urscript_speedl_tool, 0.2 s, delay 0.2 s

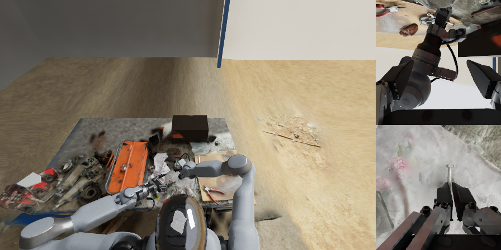R -57 1219 632, -22 93 30, 79 -1 61, 8. L -129 1016 513, 67 42 61, -67 0 74, 79. Camera 1244, 0 71 71, 100 0 0

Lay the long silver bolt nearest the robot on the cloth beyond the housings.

speedl(in_tool([-0.006, 0.001, 0.017, 0.00, 0.00, 0.00]), a=5) # right
rq_move(255) # right
speedl(in_tool([0.000, 0.000, 0.000, 0.00, 0.00, 0.00]), a=5) # left
rq_move(51) # left
